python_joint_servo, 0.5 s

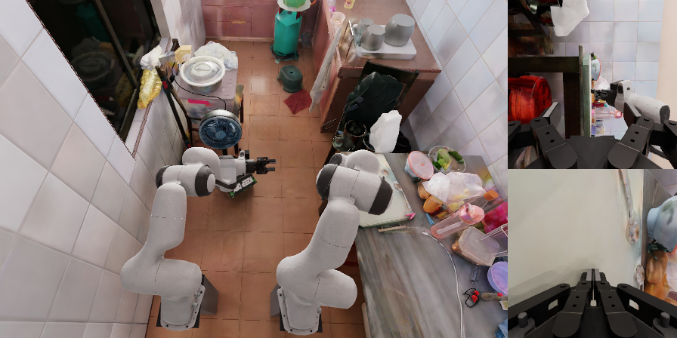R joints -16 36 -14 -113 -83 151 -2, 543 -629 49, 9 -71 -70, 7 -69 72, 1. L joints -4 64 -14 -88 -98 108 19, 624 -145 39, 9 -100 0, 0 0 100, 75. Camera -131 -38 1259, 51 0 -86, 3 -100 2
right.servo_j([-0.281, 0.633, -0.240, -1.968, -1.444, 2.631, -0.034])
right.gripper.move(0.001)
left.servo_j([-0.063, 1.115, -0.241, -1.529, -1.703, 1.882, 0.328])
left.gripper.move(0.075)

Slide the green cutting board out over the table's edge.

right.servo_j([-0.252, 0.626, -0.216, -2.031, -1.429, 2.620, 0.012])
right.gripper.move(0.000)
